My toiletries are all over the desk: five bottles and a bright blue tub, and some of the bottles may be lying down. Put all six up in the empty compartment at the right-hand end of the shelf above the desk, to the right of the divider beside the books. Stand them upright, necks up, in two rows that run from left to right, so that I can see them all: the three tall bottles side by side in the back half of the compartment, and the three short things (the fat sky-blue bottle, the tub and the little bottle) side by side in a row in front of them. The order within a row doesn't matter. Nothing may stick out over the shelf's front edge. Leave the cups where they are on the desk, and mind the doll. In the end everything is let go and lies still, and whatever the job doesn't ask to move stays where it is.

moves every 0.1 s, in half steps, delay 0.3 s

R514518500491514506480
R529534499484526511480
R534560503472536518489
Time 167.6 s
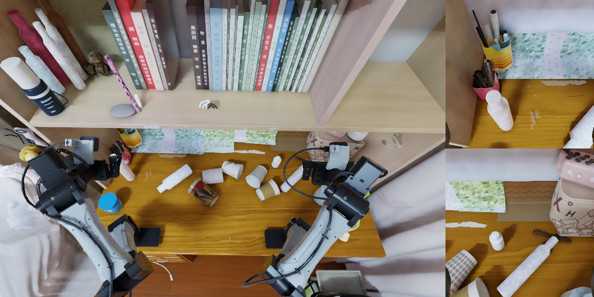C557 R583648335503556583600499497098 L406647338502556583600501498098

R538578507466540523500
R533586511462542526500
R535588513461546525500
R524584515462546523500
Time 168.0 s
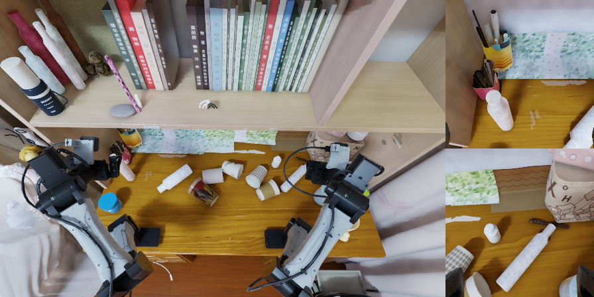C557 R586653336507564576599504488079 L406647338502556583600501498098

R521580516463546521500
R513578517463546521500
R510576518463546521500
R500574519461546520500
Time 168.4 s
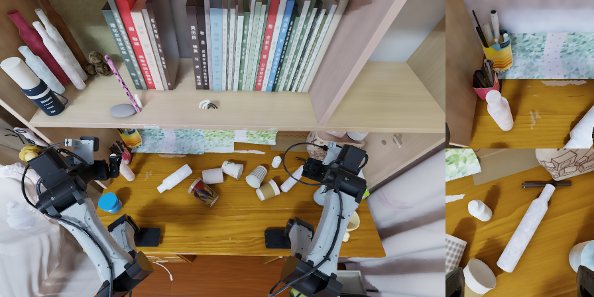C557 R589666338508580560595512472079 L406647338502556583600501498098

R494574517458546518500
R488562516457544515500
R485552516457544515500
R484534521460540510500
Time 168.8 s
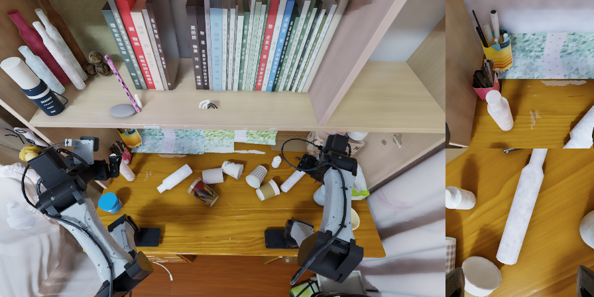C557 R589682343505594534585514449079 L406647338502556583600501498098

R483524523464534508500
R487514517472522506500
R491508511479514503500
R494498498486508500500
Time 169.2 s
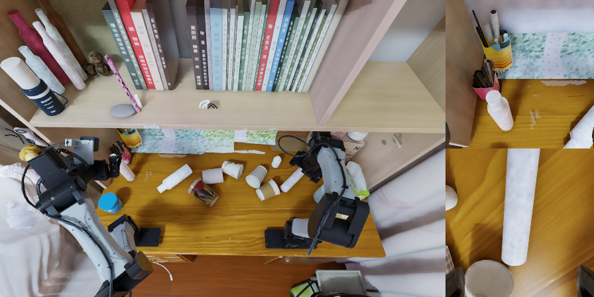C557 R586693348501599511573507432079 L406647338502556583600501498098

R494492491489504498500
R496490488491502499500
R499492487492502497500
R499492487494502498500
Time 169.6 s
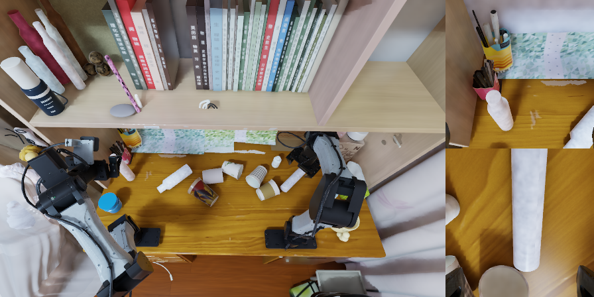C557 R585696352499600504568503427079 L406647338502556583600501498098

R499494487494500498500
R499494490494500498500
R500496493
R500498496
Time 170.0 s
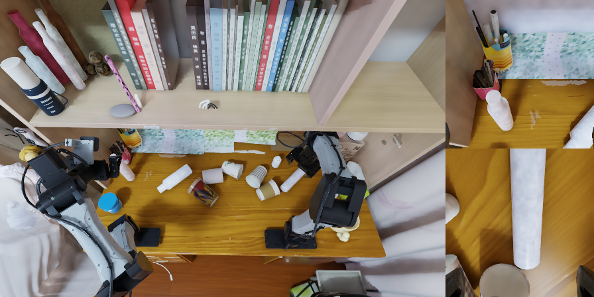C557 R585695352499600502567502426079 L406647338502556583600501498098

hold
hold
hold
hold
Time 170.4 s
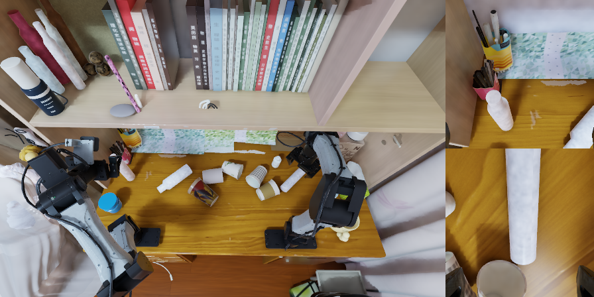C557 R585694351500600500567500426079 L406647338502556583600501498098

hold
R503518514507500500500
R508536529514500497500
R509564527514502497500
R510584521511502498500
R509594515508502498500
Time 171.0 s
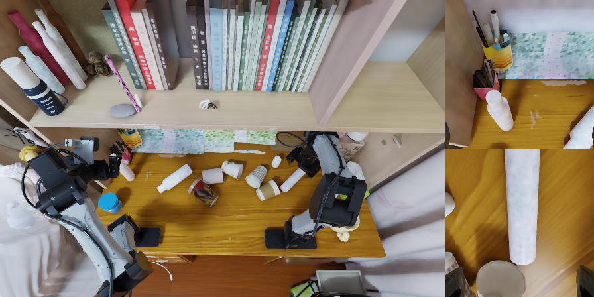C557 R585695351500600501567501426079 L406647338502556583600501498098

R509596515507502500500
R507586511507502500500
R506580506504502500500
R503560499503500499500
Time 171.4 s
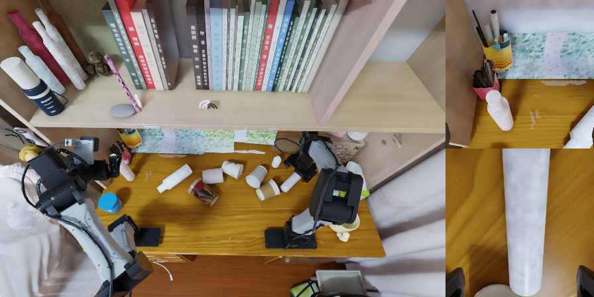C557 R585708352500600502567501426079 L406647338502556583600501498098

R502548494499500502500
R502528497500500500470
R504518498502502501470
R504510498502502501484
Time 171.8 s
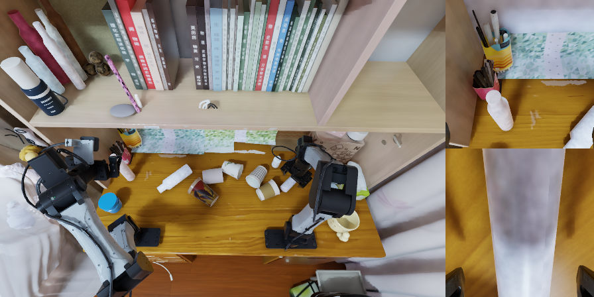C557 R585719350500600500567500426079 L406647338502556583600501498098

R503510495
R502508494
R502508494
R498504485496500502460
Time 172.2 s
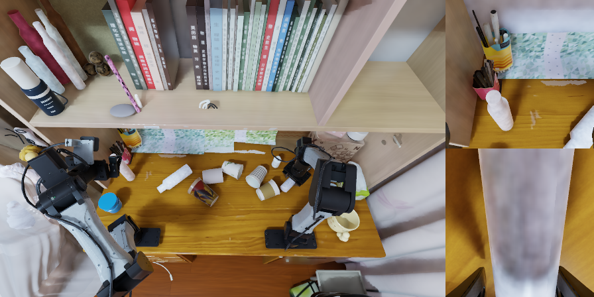C557 R585721351500600500567500426049 L406647338502556583600501498098

R496498476492500502460
R494472461488500504464
R493448444483498504464
R501404435486498500464
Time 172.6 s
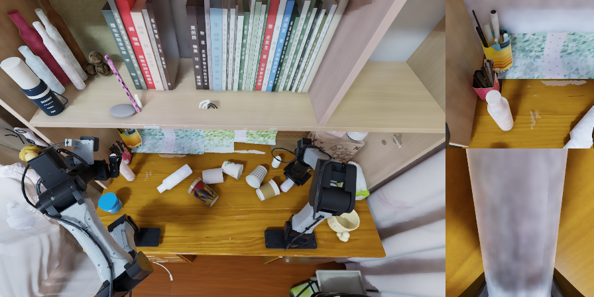C557 R585722350500600499567500426037 L406647338502556583600501498098

R511366445496496495490
R535340463517496485490
R554334468527496477490
R568348456535500468490
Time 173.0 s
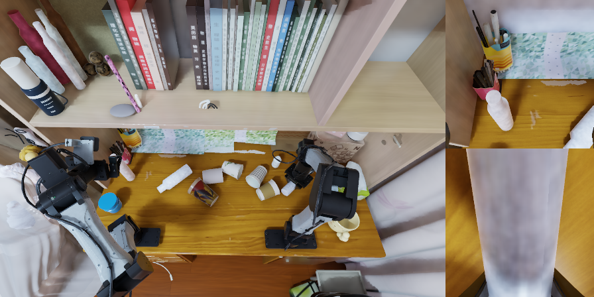C557 R584716343499600493567496426037 L406647338502556583600501498098

R577360449538502463490
R582374441538504458490
R586380443538506455490
R587374449539508454490
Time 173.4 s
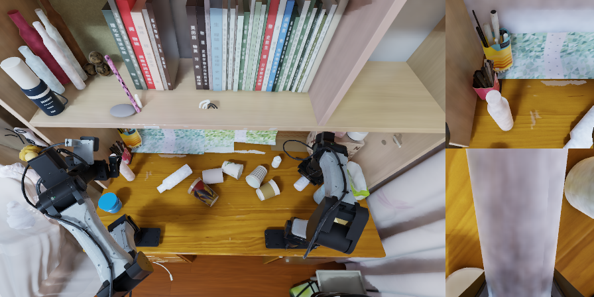C557 R593692340510599511565502424037 L406647338502556583600501498098

R584368457538508451490
R583350463538508448490
R579338469539506446490
R574324481537504445490
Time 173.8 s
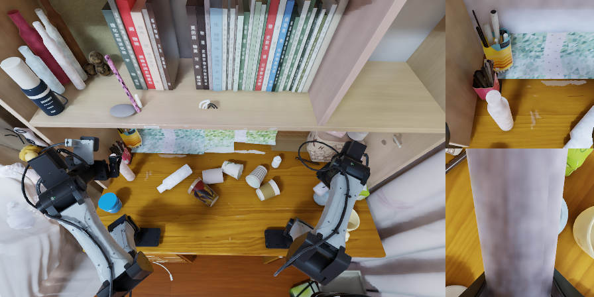C557 R606676328530592526557505418037 L406647338502556583600501498098

R569316492536502443490
R558306506535496442490
R552302514534492443490
R541296521531488444490
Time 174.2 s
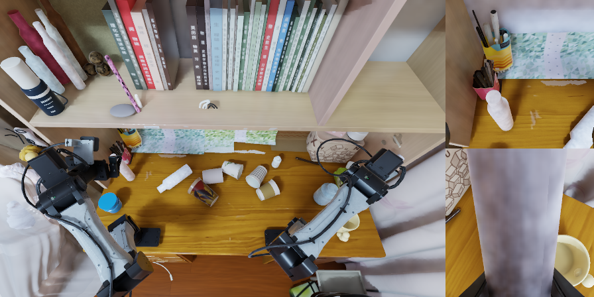C557 R618659320550581532548505413037 L406647338502556583600501498098

R536294525528486444490
R525292532526484443490
R518290535526482443490
R512302541527482446490
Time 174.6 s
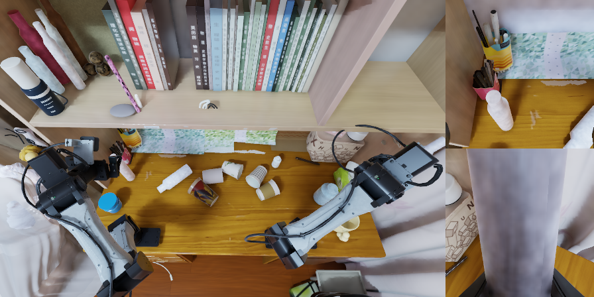C557 R626630318569561540547505412037 L406647338502556583600501498098

R507312545526482448490
R500346545523482456490
R498374541519482462490
R496410526515488472490
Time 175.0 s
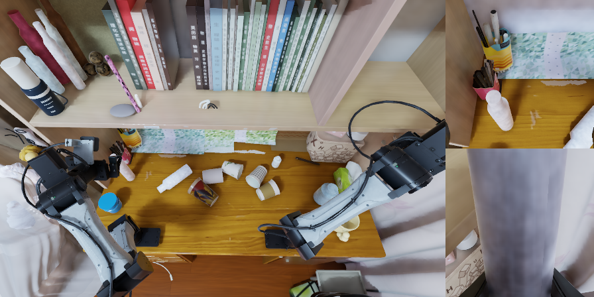C557 R632606323576543549553503415037 L406647338502556583600501498098

R490430515513492475490
R486440508514492478490
R485440505514494478490
R486440503514494478490
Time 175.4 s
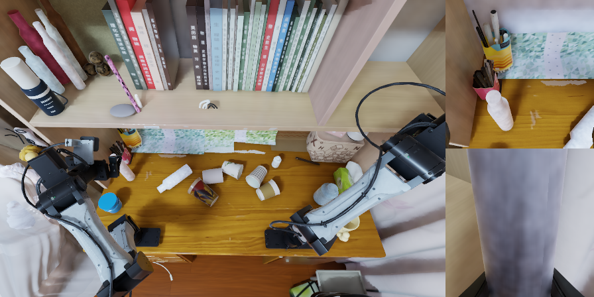C557 R634595328577534554557502418037 L406647338502556583600501498098

R487440501514494478490
R487444501513496480490
R488452500511496483490
R491464499509498486490
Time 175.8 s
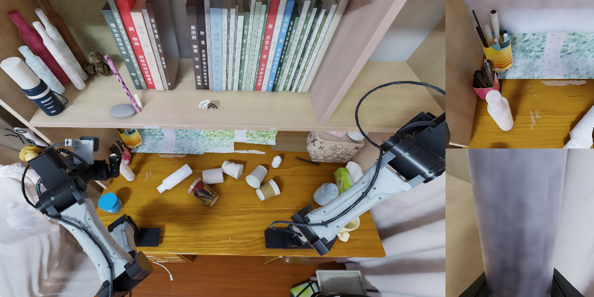C557 R634594329576533555558502419037 L406647338502556583600501498098

R496480502504498493490
R501494503
R504506505
R507510504
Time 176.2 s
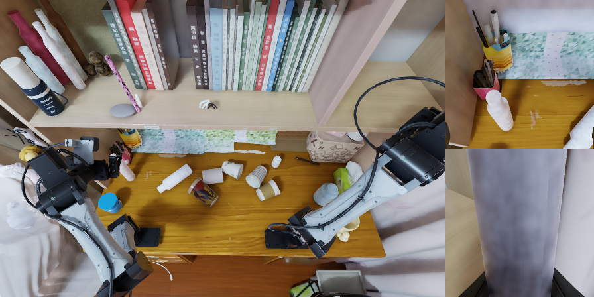C557 R632587329578524558560501420037 L406647338502556583600501498098

R508514505
R507512504
R504510500
R499506497
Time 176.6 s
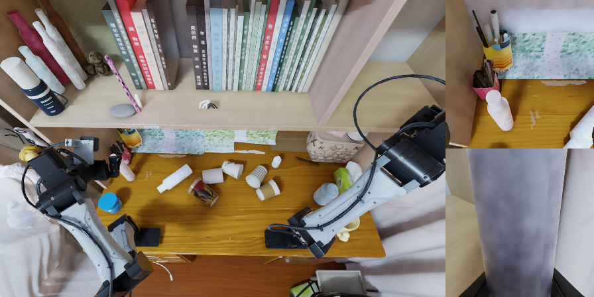C557 R631586329578522559560501420037 L406647338502556583600501498098

R497506498
R497506498
R498504496
R499504497
R498504499
R498500499
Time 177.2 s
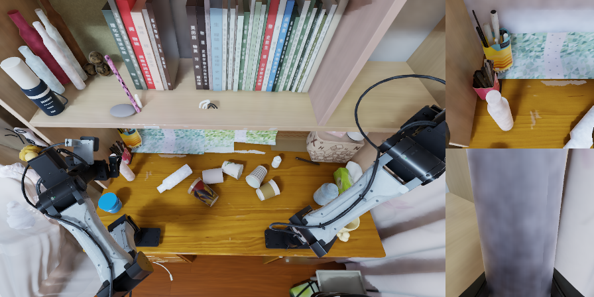C557 R632587330578523559560501420037 L406647338502556583600501498098

hold
hold
hold
hold
R506474513505500492490
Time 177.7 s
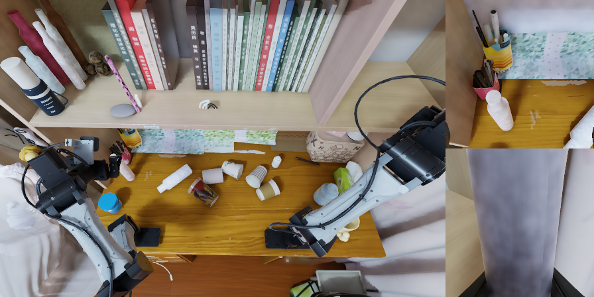C557 R632587330577524559560501420037 L406647338502556583600501498098

R513452527508498484490
R523428564514492478490
R535416594518488476490
R539422625519484477490
R539434636521484478490
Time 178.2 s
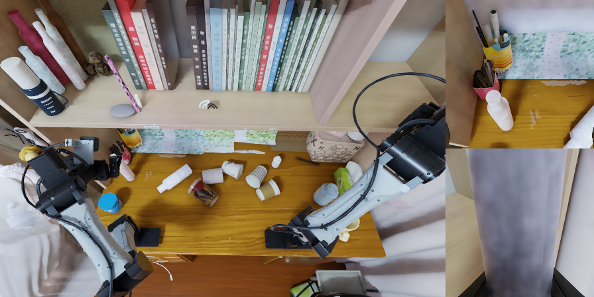C557 R631585333576522561563501422037 L406647338502556583600501498098

R532450644522484481490
R528454643525486480490
R522466637526486481490
R520474633526488481490
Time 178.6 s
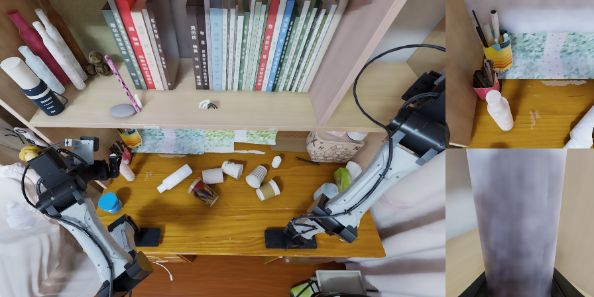C557 R635577354569511572572499431037 L406647338502556583600501498098

R517500611521492485490
R517522596515494491490
R518538568509498496490
R516538546507500497490
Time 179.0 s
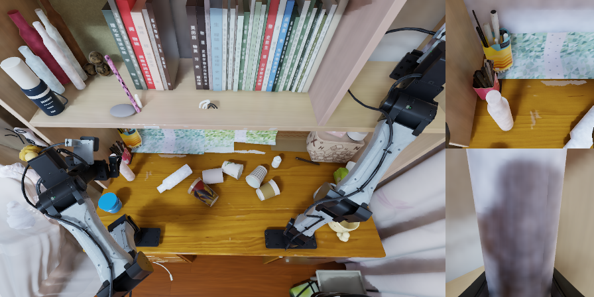C557 R636577377561502579579499439037 L406647338502556583600501498098

R514534526504502498490
R510532511503502499490
R502504497507502497490
R497482486509502496490
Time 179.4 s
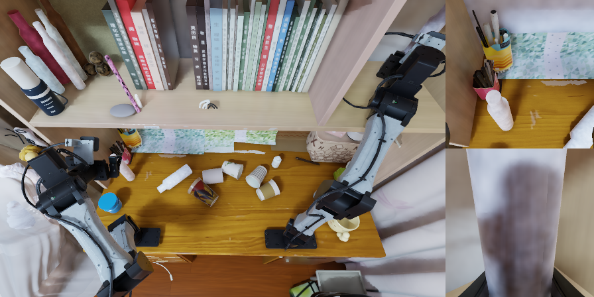C557 R638587388558503582582499442037 L406647338502556583600501498098

R496482488507502497490
R498484489507502497490
R499484490507502497490
R499484490507502497490
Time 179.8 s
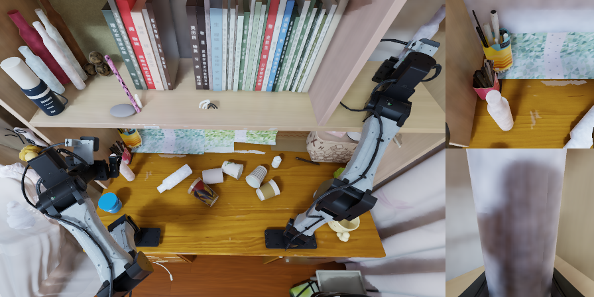C557 R639591390558504582582499442037 L406647338502556583600501498098

R499482490507502497490
R500486493505502496490
R500492496
hold
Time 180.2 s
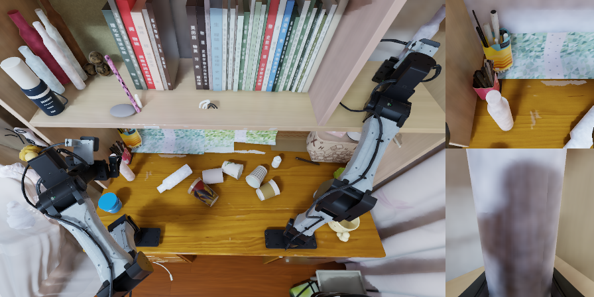C557 R638591390558503582582499442037 L406647338502556583600501498098

R502502501
R502504501
R502504501
R502504501
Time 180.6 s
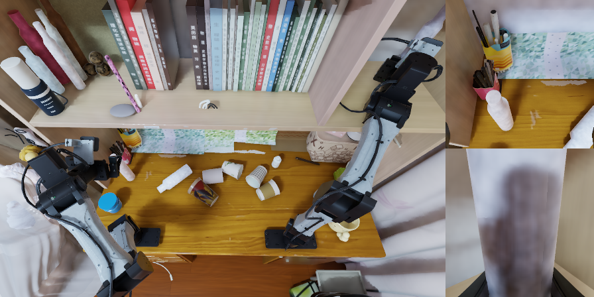C557 R638588388558500581581499442037 L406647338502556583600501498098

R502504501
R502504501
R502504501
R502504501
R501504503
R502504501
R502504501
R502504501
R501504503
R501504503
R502504501
R500504500500500500490 L502514511497506505494
R498504499504500498490 L503528521494512510494
R498512499 L521558537487526513500
R498510496504500498490 L535580549483534513500
R495500492 L556594554479542515500
R496504495500500500490 L562598556480542516500
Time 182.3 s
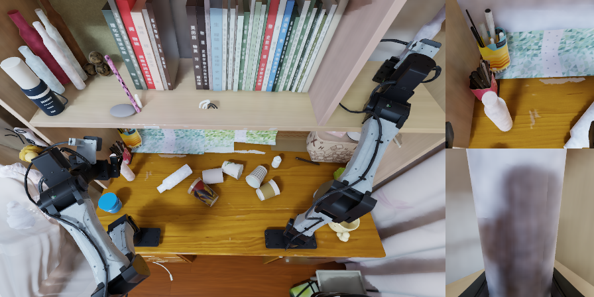C557 R639591389559501581581499441037 L408649339505557582600502492093

R498506496499500502522 L574594554482542517500
R498506496497500501522 L583592553485542516500
R482506477493500503520 L596590547485544516500
R467508458489500507500 L604592542484544514500
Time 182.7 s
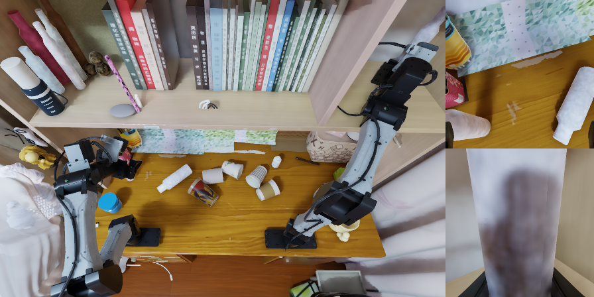C557 R638591389559498581581499441037 L420666346523569568594503465093

R438494425489492507500 L607590533483542513500
R415480403491486506500 L606588523483538513500
R406480379495476504535 L583570510486528510500
R407486367498466503535 L559558500487520509500
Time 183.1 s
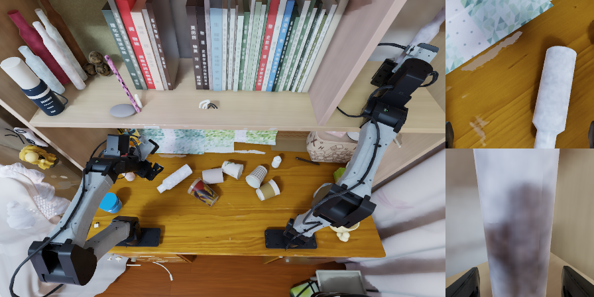C557 R636590385559500581581499441058 L438683352536580548579502438093

R428514367495464504518 L527530498492508505500
R441534377492464505500 L510514499
R450558404490462508500 L503504499
R456568424489462510500
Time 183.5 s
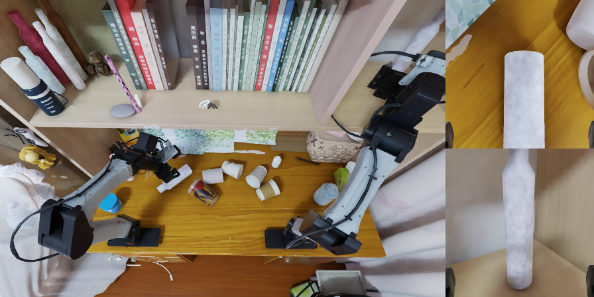C557 R623580362552494585585499447092 L452695353539586532566499425093

R458576440488462511500
R459574445491462511500
R456576450491464506500
R455578455492466505500
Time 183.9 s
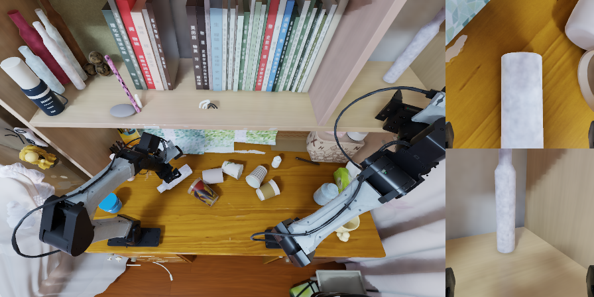C557 R619584339548493588588495452092 L452696353538587532565499424093

R457590470492468502500
R461602480493470503500
R463614505495470504500
R473624521497472505500
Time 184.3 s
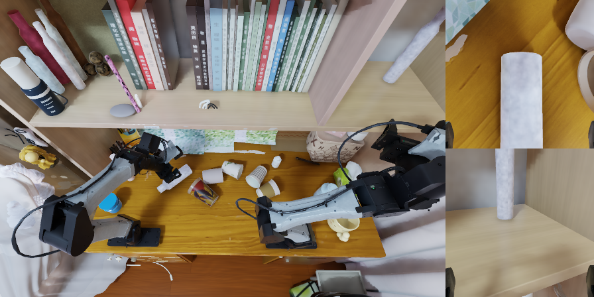C557 R617595327543496590590494457092 L452696353538587532566499425093

R461624551498468503500
R448622574499464502500
R433610587499462502500
R434600586500470504500
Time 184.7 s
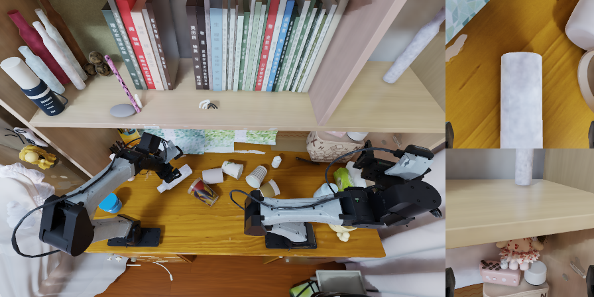C557 R611614327532499595595495468092 L452696353538587532566499425093

R431586579498474503500
R428580573497478505500
R422572564495480504500
R414568557495482504500
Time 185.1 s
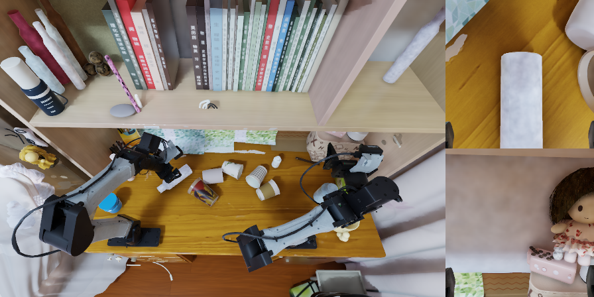C557 R596632341503499600600496497092 L452696353538587532566499425093

R407562545494482501500
R404558536494484501500
R401554522494484501500
R396554515494484501500
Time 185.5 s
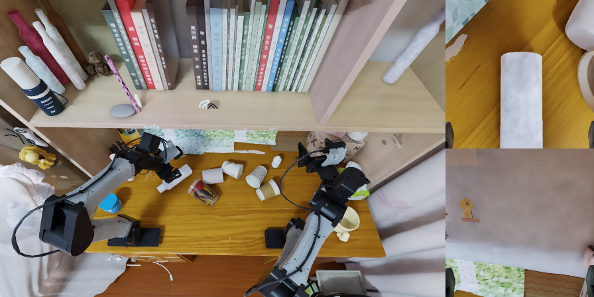C557 R577643351481501598598498519092 L452696353538587532566499425093

R396552500494484501500
R395550490493484500500
R397544475496484500500
R397540468496484500500
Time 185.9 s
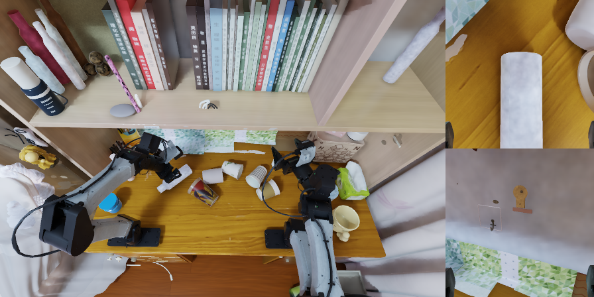C557 R555651353461502592592498539092 L452696353538587532566499425093

R399542455496482500500
R398542447493480500500
R405544440491480499500
R412546437490478496500
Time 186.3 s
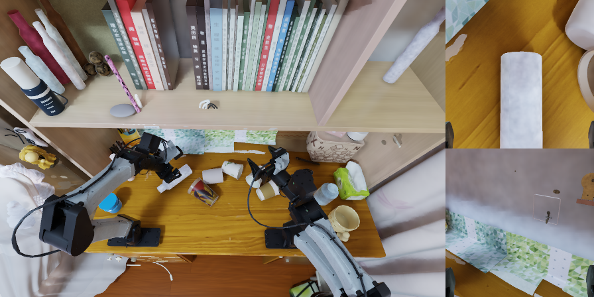C557 R536657347446504584584498555092 L452696353538587532566499425093

R433542445492482495500
R450538456492484495500
R475526479493494496500
R490520494
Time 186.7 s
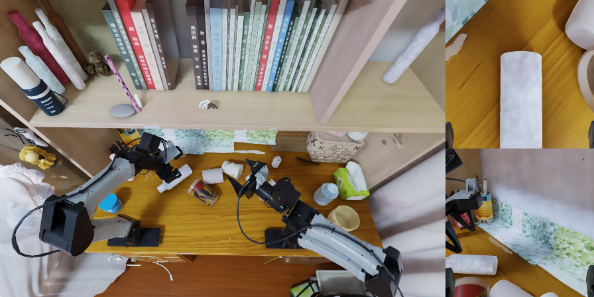C557 R515663332428507569569498573092 L452696353538587531566499425093

R499516502496504500500
R499516502
R500518500
R500518500495500497500
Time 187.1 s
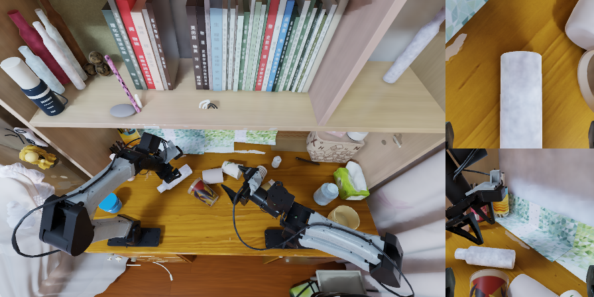C557 R511665328424508565565498576092 L452696353538587531566499425093

R498516499495500497500
R498512499
R498510499
R500508500
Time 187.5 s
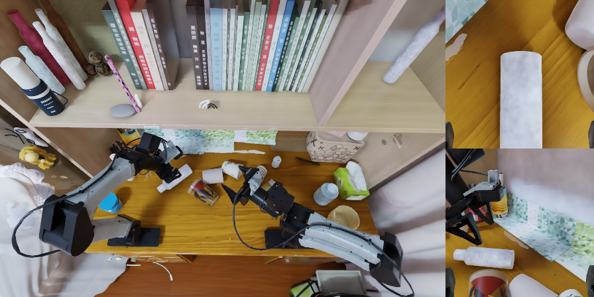C557 R511665328425508565566499576092 L452696353538587531566499425093

R500506500
R500506500
R500504500
R500504500
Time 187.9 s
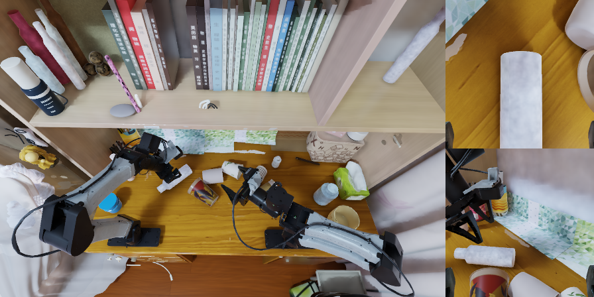C557 R511666328425509565566500576092 L452696353538587531566499425093

hold
hold
hold
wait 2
L512510522508500498500
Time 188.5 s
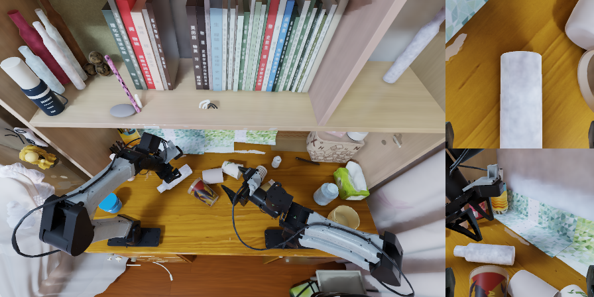C557 R511667328425510565566500576092 L452696353538587531566499425093

L524518541515500495500
L534542550516500494500
L536558551513498494500
L538568548510498495500
L538568548510496495500
L535564541509496496500
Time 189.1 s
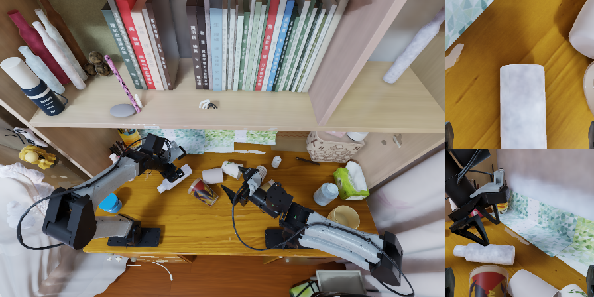C557 R511667328425511565566500576092 L456701356539586532564500423093

L530562535507496497500
L520548525503496499500
L512540515500498500500
L505520510503498499469
